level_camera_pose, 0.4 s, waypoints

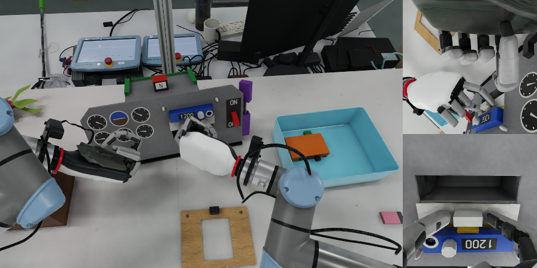R -23 667 448, -20 34 92, -98 1 -22, 48, tips -5 71 239, -4 141 228, -24 81 150, -42 83 144, -64 89 139. L -172 620 380, 61 13 78, 29 88 -38, 0, tips 8 117 216, 3 130 219, 19 91 151, 38 92 152, 53 88 140. Camera 794, 0 85 53, 100 -1 0
R494667362480534592402501478048t500500500i500500500m500500500r500500500l500500500 L457655345561513578529588462000t500500500i500500500m500500500r500500500l500500500

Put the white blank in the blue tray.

R494667362480534592402501478000t499508498i500495499 Lt500499500i500499500
